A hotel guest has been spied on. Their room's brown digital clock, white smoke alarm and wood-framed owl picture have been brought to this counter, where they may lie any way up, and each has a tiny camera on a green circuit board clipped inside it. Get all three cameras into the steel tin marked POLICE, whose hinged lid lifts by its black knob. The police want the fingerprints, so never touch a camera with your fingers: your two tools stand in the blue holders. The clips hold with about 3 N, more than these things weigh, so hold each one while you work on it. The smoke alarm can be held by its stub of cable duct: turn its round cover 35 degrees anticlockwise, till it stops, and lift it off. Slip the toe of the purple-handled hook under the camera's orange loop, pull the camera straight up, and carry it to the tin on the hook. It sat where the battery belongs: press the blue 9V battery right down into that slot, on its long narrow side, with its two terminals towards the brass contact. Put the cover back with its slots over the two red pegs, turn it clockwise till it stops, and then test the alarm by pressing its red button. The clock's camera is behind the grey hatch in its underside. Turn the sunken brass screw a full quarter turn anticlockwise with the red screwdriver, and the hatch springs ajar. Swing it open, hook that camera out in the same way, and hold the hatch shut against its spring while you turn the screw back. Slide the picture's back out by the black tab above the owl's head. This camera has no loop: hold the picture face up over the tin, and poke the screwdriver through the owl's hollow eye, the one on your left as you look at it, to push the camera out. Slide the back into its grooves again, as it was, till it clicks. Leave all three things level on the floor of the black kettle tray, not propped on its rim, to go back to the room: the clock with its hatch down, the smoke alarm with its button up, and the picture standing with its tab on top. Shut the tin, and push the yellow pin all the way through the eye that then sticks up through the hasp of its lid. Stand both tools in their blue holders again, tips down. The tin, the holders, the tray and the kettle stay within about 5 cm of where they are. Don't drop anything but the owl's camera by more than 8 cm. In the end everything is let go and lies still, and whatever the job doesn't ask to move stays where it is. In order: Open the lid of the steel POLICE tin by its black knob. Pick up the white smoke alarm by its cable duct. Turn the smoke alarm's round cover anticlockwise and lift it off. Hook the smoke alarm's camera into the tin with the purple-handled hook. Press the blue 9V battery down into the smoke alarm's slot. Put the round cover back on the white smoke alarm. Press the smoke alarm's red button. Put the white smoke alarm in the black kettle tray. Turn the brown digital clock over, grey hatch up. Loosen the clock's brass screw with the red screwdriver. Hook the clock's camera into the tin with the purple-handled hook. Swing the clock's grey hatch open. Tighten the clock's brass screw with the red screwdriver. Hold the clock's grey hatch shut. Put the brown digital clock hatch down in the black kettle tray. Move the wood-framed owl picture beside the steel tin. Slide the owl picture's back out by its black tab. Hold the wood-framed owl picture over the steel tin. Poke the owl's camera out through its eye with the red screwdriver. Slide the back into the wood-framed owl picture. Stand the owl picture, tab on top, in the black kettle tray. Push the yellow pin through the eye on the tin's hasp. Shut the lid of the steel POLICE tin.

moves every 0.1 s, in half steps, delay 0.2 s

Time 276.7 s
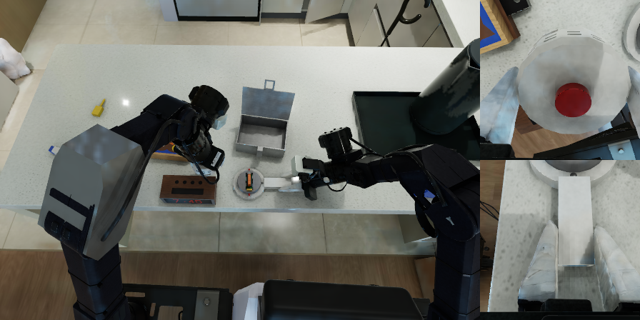C565 R528674315418558502502499600026 L479653324507599515588501453074

L423504523500512498490
L423504521500510500490
L425504521500510500490
L423506521498512498490
